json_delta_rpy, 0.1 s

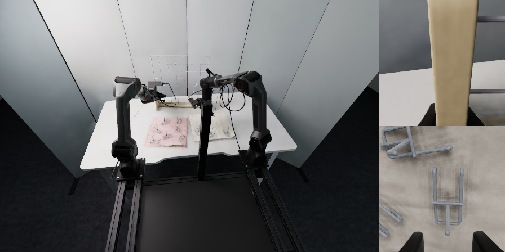R 283 -106 87, -13 -2 -99, 98 18 -13, 30. L 527 199 110, 86 -12 -49, -13 -99 1, 11. Camera -487 81 780, 71 -8 -70, -11 -99 0

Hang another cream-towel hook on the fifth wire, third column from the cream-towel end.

{"right": {"position": {"x": -1.6, "y": -0.8, "z": -7.2}, "rotation": {"roll": -0.2, "pitch": -0.1, "yaw": 0.1}, "grip": 0.31}, "left": {"grip": 0.00}}
